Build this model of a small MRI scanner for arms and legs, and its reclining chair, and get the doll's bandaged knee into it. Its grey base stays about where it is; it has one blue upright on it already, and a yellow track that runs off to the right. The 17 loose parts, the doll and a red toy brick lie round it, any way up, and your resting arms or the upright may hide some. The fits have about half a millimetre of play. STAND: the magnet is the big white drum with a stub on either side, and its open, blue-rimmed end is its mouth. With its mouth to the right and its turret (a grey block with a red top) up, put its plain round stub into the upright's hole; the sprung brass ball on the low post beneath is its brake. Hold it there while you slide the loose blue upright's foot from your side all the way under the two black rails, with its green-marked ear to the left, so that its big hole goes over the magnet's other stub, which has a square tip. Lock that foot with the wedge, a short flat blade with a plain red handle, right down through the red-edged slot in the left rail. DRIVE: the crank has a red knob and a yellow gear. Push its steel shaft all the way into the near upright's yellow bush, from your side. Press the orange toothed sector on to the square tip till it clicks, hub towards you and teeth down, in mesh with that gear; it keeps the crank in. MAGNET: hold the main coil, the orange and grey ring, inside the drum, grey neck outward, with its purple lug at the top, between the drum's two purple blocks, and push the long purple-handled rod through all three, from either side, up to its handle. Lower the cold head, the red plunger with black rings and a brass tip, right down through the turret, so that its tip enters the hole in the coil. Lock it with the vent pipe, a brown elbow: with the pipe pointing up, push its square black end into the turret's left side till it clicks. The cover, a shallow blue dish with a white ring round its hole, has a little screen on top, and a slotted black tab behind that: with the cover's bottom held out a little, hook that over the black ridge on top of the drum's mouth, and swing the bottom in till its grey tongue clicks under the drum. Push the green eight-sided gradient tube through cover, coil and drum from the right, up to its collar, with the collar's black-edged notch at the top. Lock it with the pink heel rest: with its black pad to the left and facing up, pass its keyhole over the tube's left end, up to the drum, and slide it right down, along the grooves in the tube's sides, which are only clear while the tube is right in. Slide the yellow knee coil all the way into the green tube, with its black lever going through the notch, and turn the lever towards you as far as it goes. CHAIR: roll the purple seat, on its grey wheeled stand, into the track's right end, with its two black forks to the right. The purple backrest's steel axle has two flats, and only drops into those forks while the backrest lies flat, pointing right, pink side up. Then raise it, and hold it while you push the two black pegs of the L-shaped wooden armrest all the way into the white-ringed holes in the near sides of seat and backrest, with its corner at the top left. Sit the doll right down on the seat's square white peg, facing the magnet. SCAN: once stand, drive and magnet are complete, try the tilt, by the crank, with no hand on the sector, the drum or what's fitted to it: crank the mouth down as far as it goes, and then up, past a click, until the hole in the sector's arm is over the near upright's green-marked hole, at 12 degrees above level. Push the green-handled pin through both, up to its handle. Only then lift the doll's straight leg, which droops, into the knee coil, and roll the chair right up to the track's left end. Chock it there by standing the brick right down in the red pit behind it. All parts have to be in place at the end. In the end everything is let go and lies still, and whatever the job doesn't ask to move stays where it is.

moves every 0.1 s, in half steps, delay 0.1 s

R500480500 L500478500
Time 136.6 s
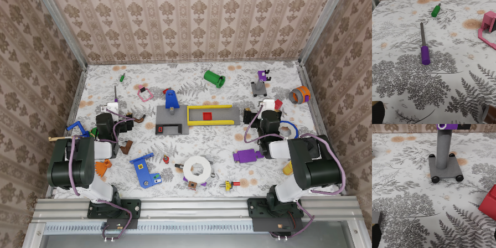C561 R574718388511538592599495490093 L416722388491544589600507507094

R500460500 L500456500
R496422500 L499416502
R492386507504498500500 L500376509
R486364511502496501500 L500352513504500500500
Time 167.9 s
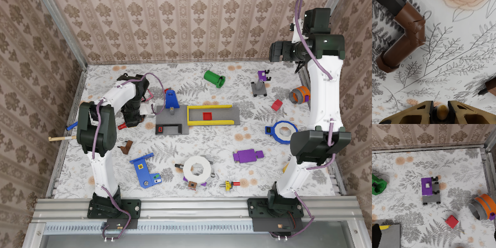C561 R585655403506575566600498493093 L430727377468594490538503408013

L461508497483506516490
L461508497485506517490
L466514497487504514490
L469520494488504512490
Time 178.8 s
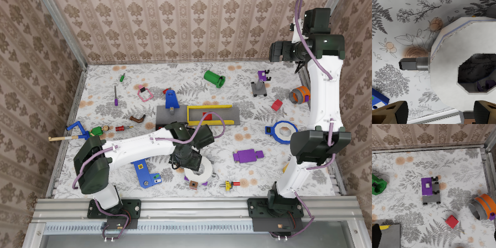C561 R585655403506575566600498493093 L493714326505600504596496471055

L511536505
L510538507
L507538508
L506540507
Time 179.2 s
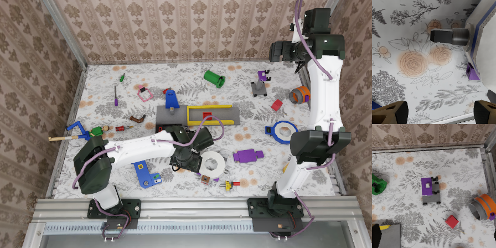C561 R585655403506575566600498493093 L494718326508600505596494471055

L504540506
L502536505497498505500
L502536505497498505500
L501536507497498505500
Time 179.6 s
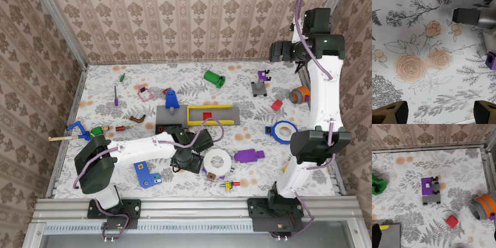C561 R585655403506575566600498493093 L494721326508600505596494471055

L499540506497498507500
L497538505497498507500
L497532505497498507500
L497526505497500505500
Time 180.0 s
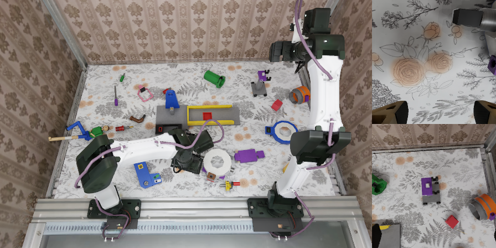C561 R585655403506575566600498493093 L495723326508600505596494471055

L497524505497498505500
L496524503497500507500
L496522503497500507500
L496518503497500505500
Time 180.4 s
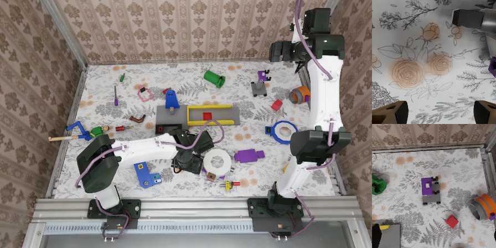C561 R585655403506575566600498493093 L495724326507600505596494471055

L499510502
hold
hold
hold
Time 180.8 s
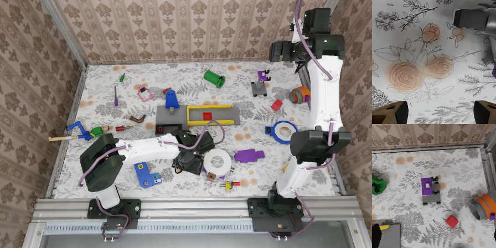C561 R585655403506575566600498493093 L495726326506600504596495471055

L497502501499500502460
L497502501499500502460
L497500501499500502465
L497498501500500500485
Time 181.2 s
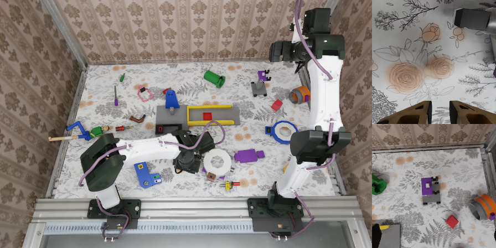C561 R585655403506575566600498493093 L495726326506600504596495471010

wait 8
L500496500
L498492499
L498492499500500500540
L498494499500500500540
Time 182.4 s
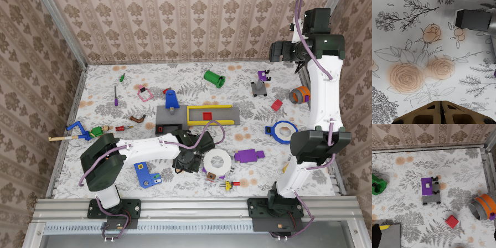C561 R585655403506575566600498493093 L495726326506600504596495471008

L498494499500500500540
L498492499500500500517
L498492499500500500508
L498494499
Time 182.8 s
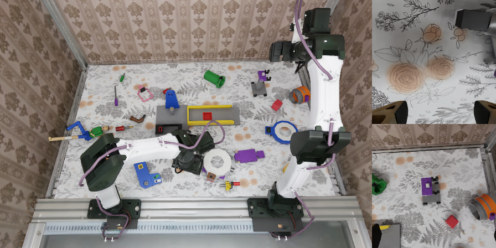C561 R585655403506575566600498493093 L495726326506600504596496471055

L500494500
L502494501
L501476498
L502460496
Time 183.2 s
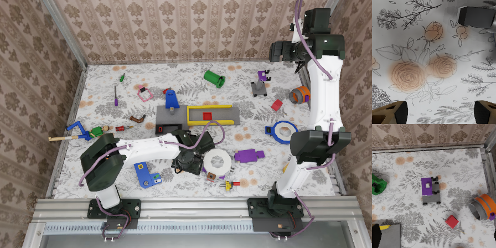C561 R585655403506575566600498493093 L494726326505600504596496471055

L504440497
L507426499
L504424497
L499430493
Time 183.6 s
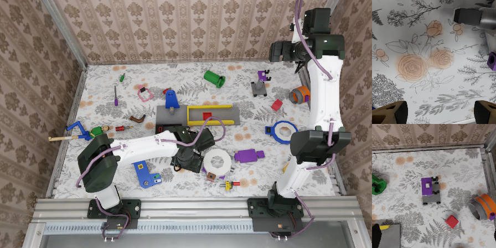C561 R585655403506575566600498493093 L495717326506600504596496471055

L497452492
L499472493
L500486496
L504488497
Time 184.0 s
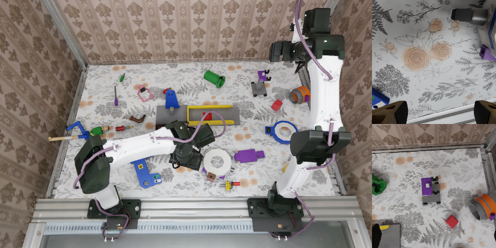C561 R585655403506575566600498493093 L493713326504600503596497471055

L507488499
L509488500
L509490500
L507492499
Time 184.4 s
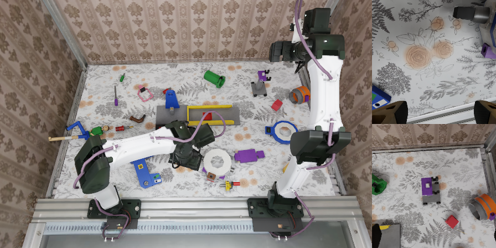C561 R585655403506575566600498493093 L493712326504600504596497471055

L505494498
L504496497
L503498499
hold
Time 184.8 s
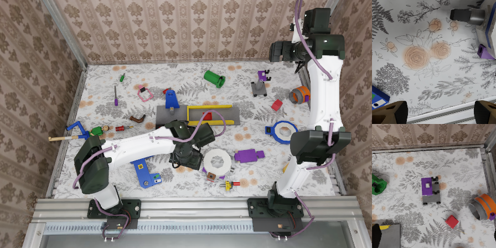C561 R585655403506575566600498493093 L494712326506600504596496472055

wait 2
L524498509500506500500
L546494520500510500500
L567498527499512502500
L563520526496516509500
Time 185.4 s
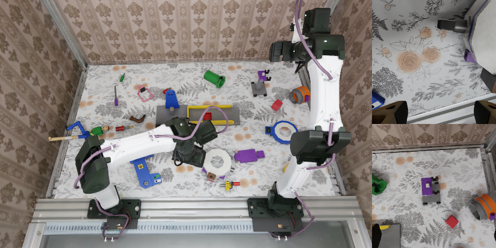C561 R585655403506575566600498493093 L499707328510599506595492471055

L549534519494516513500
L536534513494516513500
L529530509495514511500
L525530508495514511500
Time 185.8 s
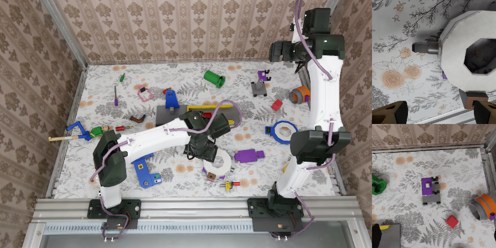C561 R585655403506575566600498493093 L508707332511599506594492467055

L520534505495512511500
L515538505495512511500
L514538504495510511500
L514536504495510511500
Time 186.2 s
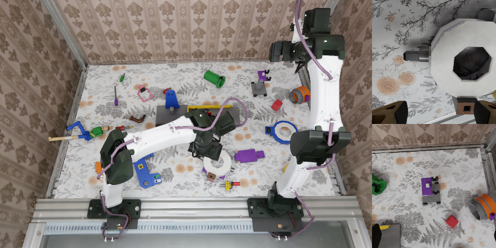C561 R585655403506575566600498493093 L512707334511599505593492463055

L515536505495510511500
L514536504495510511500
L508538502495508511500
L503538499495508511500
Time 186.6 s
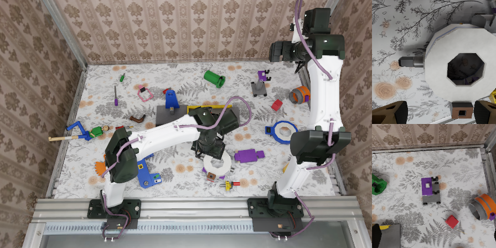C561 R585655403506575566600498493093 L515707335511599505592492462055

L499536497495506511500
L499536497495506511500
L501536498495506511500
L501536498496506509500
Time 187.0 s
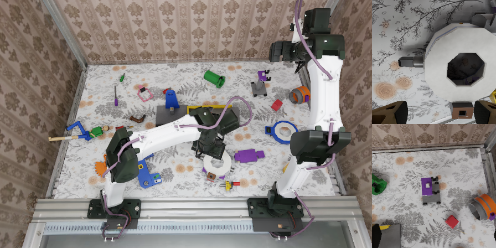C561 R585655403506575566600498493093 L515707335510599505592493461055

L501532498496504509500
L498520499497504505500
L498508499
hold
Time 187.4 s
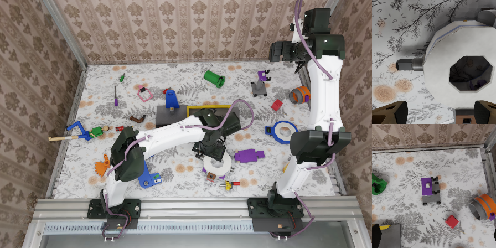C561 R585655403506575566600498493093 L515711335506600503591495459055

hold
hold
L500518500
L500536500
L502550501
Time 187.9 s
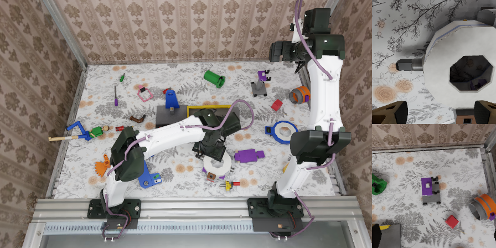C561 R585655403506575566600498493093 L515712334506600503591496459055

L505556503
L511542505
L512538508504500495500
L512536508504500495500
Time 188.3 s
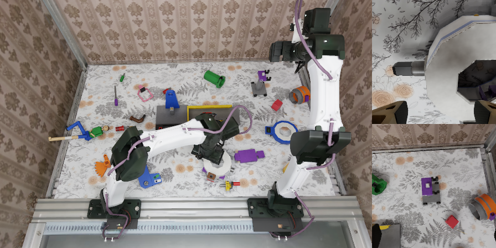C561 R585655403506575566600498493093 L514718334504600502591497459055

L512536508
L510534507
L510532507
L508532506
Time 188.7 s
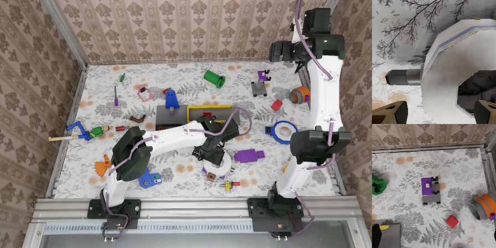C561 R585655403506575566600498493093 L515721334505600502591496458055

L506532505
L506528505
L504522506
L504516506
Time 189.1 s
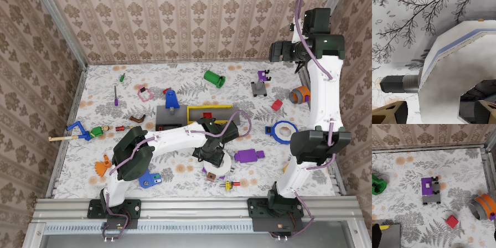C561 R585655403506575566600498493093 L515724334505600502591496458055

L502514505
L502514505
L502514505
L503510504
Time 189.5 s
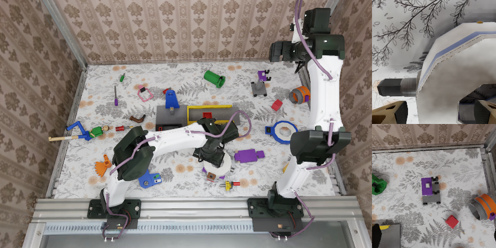C561 R585655403506575566600498493093 L515725334506600502591496458055

L503506504
L501504503
hold
hold
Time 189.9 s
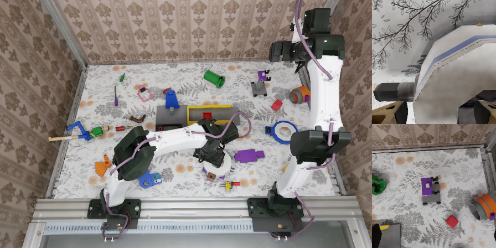C561 R585655403506575566600498493093 L516726334506600503591495458055

hold
hold
L497500501500500500460
L497500501500500500460
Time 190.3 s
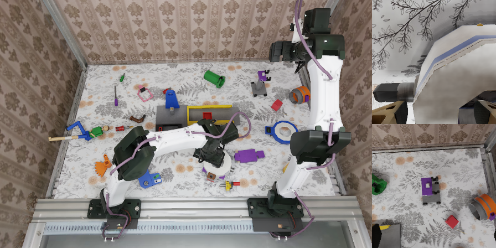C561 R585655403506575566600498493093 L516726334506600503591495458046

L500500500500500500465
L498500499500498500470
L498500499500498500470
L498500499500498500470
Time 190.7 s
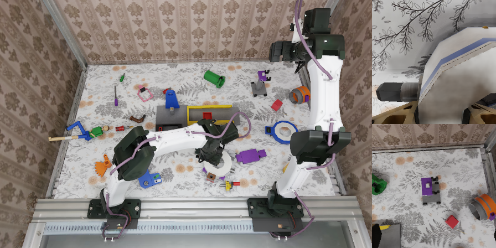C561 R585655403506575566600498493093 L516726335506600503591495458032

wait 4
L498474499
L498448499
R485482490505500504500 L492438507494492495490
R470464479507502508500 L488426516489484490490
R450448465515504511500 L492420525487476481490
R439430451517504515500 L495410533486470473490
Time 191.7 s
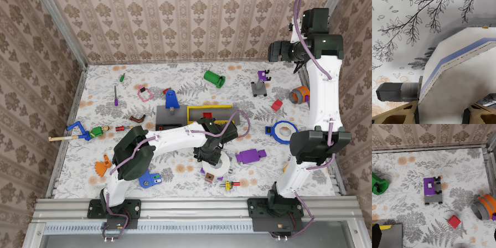C561 R583655403504575566600500494093 L513725334503600500592497461032

R442422444521506517500 L501404531488470470490
R445428439521510517493 L505394527489470466490
R445442439520512518493 L507386523489470464490
R445456447518512518500 L509386522489470464490
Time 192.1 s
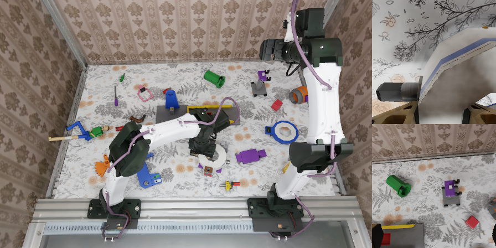C561 R571645396498569572600508495088 L510722339508599493597490476032

R447460453523514517500 L506388525487470463490
R448460455525516518500 L506388525487470463490
R450462456527518517500 L507388523489470464490
R449462458530518521495 L507386523489470462490
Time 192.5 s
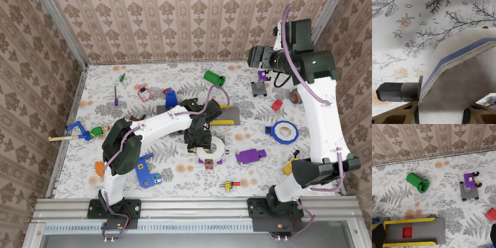C561 R559643387493565576599516495087 L507717343517598488598482493032

R449468458532520522495 L507382523488470461490
R454470461530520521500 L507382523489472462490
R454470462532522522500 L507382523489472462490
R455474463533522524500 L507382523490470460490
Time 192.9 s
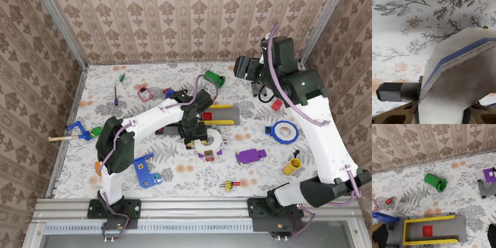C561 R547643379490557581597524496082 L505712347527595484596474510032

R459478465531522524500 L506382520490472460490
R461480466530524525500 L505378522489470457490
R461480466532526526500 L504376524489470457490
R470482470528524524500 L506380520492474461490
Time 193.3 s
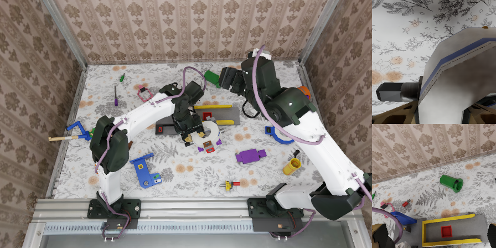C561 R535645371487549586595532497082 L503707351537591482591468528032

R472488471528524524500 L505376522491470458490
R473490469529526527500 L503370526490466455490
R484490477525522523500 L506376520496474458490
R486492478525522523500 L504372524495472455490
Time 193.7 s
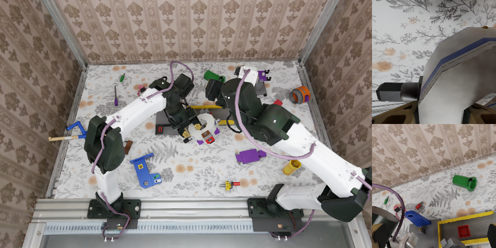C561 R524648364486540590592538497082 L500702355547586482581465546032

R488494479524522525500 L504370524493470455490
R481506471525520523500 L501364531490464451490
R476510471522518524500 L498358537491460449490
R486508478520520523500 L500356538494460448490
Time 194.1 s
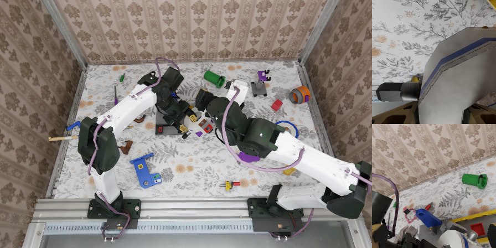C561 R517653359486533594590544498082 L497695359558580484567464565032

R489506481520520523500 L503356535494462448490
R492508485519518520500 L504366529496468452490
R491516487516518517500 L504374524497472454490
R492516489513516515500 L508390515505484461490
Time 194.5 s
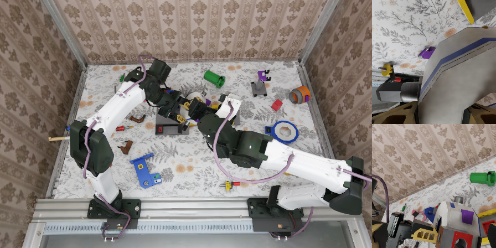C561 R513656355487525596586551498082 L495687365569572492546465581032

R489518490512514512500 L511402505509494467490
R493522492510514511500 L513410500515500469490
R494522490509514509500 L512414499517504473490
R495522491509512509500 L510414498519504474490
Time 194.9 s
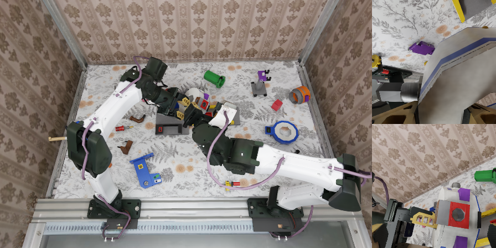C561 R509660353488520597583555499082 L494685366573569494538467586032

R497518492508512506500 L509414500521506475490
R504514497506512505500 L509420500520504476490
R504512497506510505500 L508436502516504481490
R504514497506510505500 L507460503510504487490
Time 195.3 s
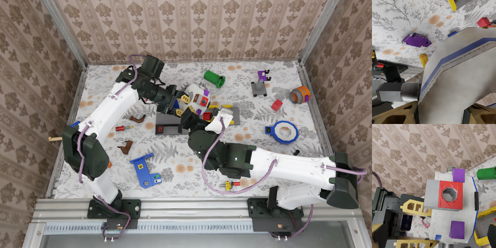C561 R507662352489518598582558499082 L495678365577563497536460584032

R504516495505508503500 L506480505505502494490
R502516496504508502500 L502496505
R503518495504510500500 L500502504
R504516495504510500500 L500504504
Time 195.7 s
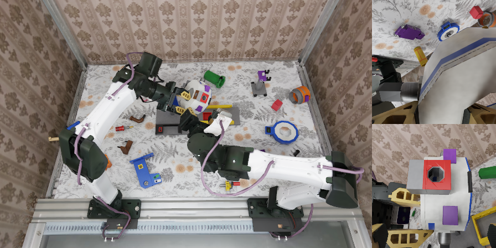C561 R506664351489516598580560500082 L496674366580560498535455582032

R506516496503508499500 L501504503
R511510501503508499500 L501506503
R511506501503508499500 L501506503
R511508501503508499500 L501506503
